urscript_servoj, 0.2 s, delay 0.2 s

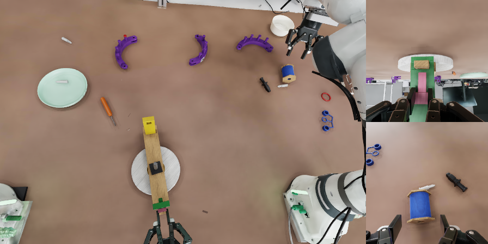R joints 27 67 -60 -67 46 71 163, 578 -587 96, -58 13 -81, 21 98 0, 64. L joints 26 -55 -138 -100 20 102 49, -39 3 92, 91 15 -38, -15 99 2, 23. Camera -3 7 706, 38 -11 -92, -4 -99 10
servoj([0.4646, 1.1751, -1.0506, -1.1660, 0.8096, 1.2444, 2.8434]) # right
rq_move(69) # right
servoj([0.4584, -0.9636, -2.4017, -1.7485, 0.3528, 1.7867, 0.8494]) # left
rq_move(188) # left

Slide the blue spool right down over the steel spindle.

rq_move(70) # right
servoj([0.4724, -0.9992, -2.4159, -1.7206, 0.3341, 1.7887, 0.8308]) # left
rq_move(253) # left
